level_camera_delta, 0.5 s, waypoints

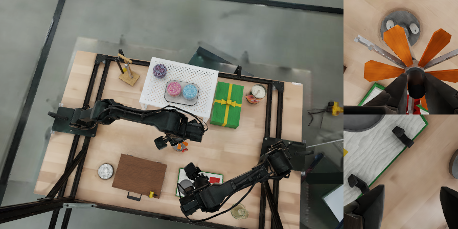R 107 1052 23, -15 89 43, -57 -43 70, 41. L 33 989 170, 14 99 -4, 89 -11 44, 11. Camera 1147, 0 96 27, 100 0 0

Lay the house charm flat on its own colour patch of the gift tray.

R490487518527472480501 L500500500500500500489
